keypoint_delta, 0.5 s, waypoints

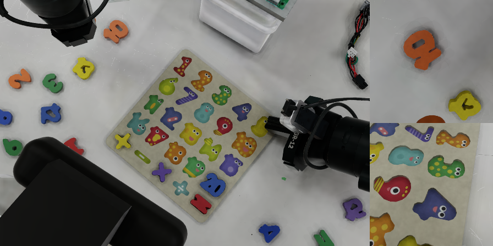R 158 807 143, -74 57 35, 42 0 91, 0. L -170 716 301, 9 100 3, 27 0 -96, 39. Camera 826, 0 98 18, 100 0 0

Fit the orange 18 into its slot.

R501501499501502500501502500 L507476484505498515506498493
